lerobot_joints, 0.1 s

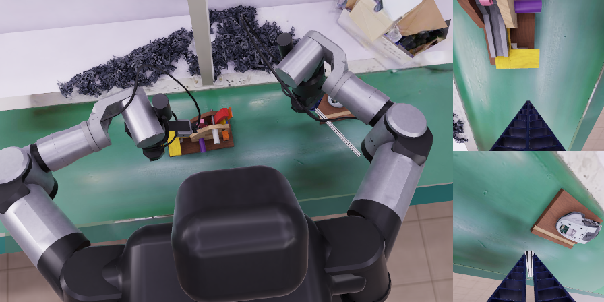R joints -64 -51 58 -79 -65 98 -87, 391 -311 128, -9 -24 -97, 62 -77 14, 11. L joints -64 55 -63 -111 70 88 106, 326 167 136, -1 2 -100, -100 -6 1, 0. Camera 82 -11 1159, 20 -2 -98, -11 -99 0
{"right_j1.pos": -64.4, "right_j2.pos": -50.8, "right_j3.pos": 57.7, "right_j4.pos": -79.0, "right_j5.pos": -65.4, "right_j6.pos": 98.1, "right_j7.pos": -87.0, "right_grip.pos": 10, "left_j1.pos": -63.6, "left_j2.pos": 54.8, "left_j3.pos": -63.2, "left_j4.pos": -110.6, "left_j5.pos": 70.0, "left_j6.pos": 88.3, "left_j7.pos": 106.2, "left_grip.pos": 0}

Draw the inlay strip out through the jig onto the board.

{"right_j1.pos": -66.8, "right_j2.pos": -51.2, "right_j3.pos": 64.6, "right_j4.pos": -82.6, "right_j5.pos": -63.9, "right_j6.pos": 96.8, "right_j7.pos": -93.9, "right_grip.pos": 0, "left_j1.pos": -63.6, "left_j2.pos": 54.8, "left_j3.pos": -63.2, "left_j4.pos": -110.6, "left_j5.pos": 70.0, "left_j6.pos": 88.3, "left_j7.pos": 106.2, "left_grip.pos": 0}
